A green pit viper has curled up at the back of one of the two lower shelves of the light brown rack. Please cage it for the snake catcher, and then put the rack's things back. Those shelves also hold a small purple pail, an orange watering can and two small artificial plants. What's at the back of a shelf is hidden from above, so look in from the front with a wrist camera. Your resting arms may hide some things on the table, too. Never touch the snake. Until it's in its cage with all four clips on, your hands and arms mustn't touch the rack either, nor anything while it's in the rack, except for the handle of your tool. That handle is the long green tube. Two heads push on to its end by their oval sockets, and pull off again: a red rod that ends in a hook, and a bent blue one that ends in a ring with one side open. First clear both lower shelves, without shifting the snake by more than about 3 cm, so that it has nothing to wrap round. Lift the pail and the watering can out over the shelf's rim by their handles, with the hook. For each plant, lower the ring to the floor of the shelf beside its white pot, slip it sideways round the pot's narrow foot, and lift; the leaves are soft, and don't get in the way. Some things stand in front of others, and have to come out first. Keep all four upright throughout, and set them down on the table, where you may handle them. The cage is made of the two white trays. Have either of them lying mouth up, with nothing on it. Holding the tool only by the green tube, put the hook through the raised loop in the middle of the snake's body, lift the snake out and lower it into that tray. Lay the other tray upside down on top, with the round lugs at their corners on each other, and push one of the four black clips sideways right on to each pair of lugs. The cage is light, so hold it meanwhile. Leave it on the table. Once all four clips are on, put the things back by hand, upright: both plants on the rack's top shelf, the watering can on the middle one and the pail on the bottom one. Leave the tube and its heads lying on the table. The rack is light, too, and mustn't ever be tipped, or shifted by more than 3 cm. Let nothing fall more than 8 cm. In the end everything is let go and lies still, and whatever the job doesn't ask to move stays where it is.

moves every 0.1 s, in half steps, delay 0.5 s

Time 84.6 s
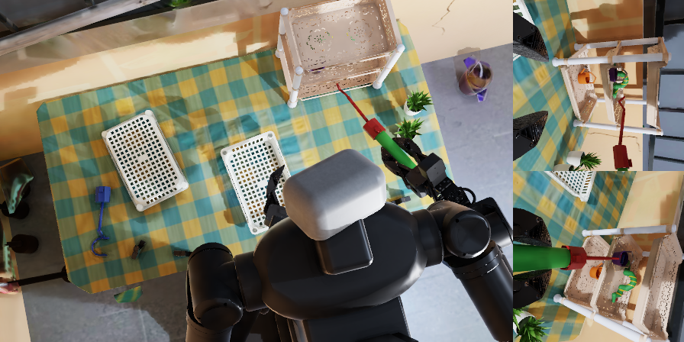C581 R586894328453557567578492562030e636817209 L530917316531520593595500468065e478853197

R503498503
R505498504498498499490
R510498509496494499490e529498521
R510496515498492499490e536500527
R504498522
R496504522498496499490
R484502527
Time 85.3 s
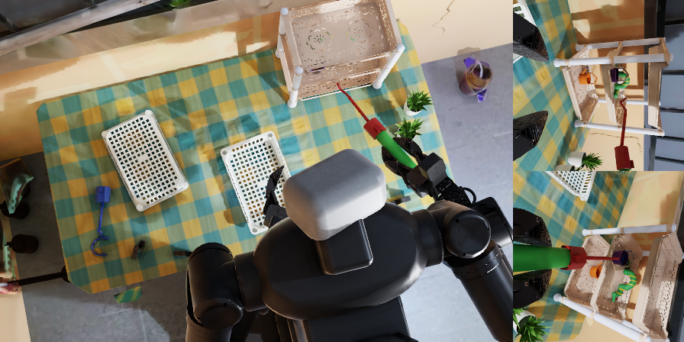C581 R587894328452558566578493563030e638818211 L530917316531521593595500468065e478853197

R479502529
R472500532
R470500531
R470498531
R471498529
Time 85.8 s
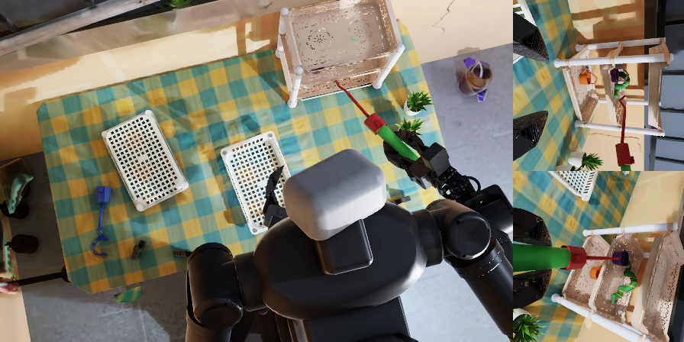C581 R586894334450560563575493566030e642822217 L530917316531521593595501469065e478853197

R471498529
R471500529
R473504528
R479508523
R479508521
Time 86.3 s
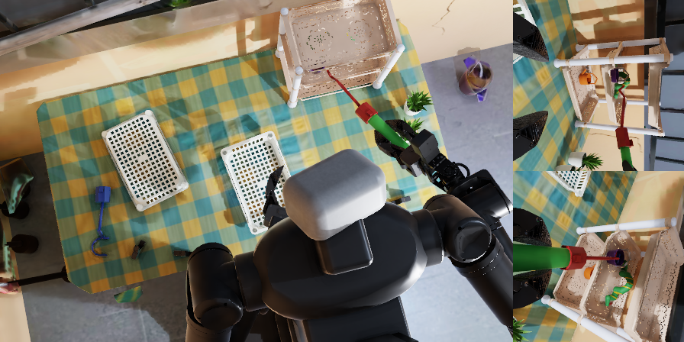C581 R581895341451560563575493566030e643829223 L530917316531521593595501469065e478853197

R479506521
R485494516
R488486511
R494476507
R497470503
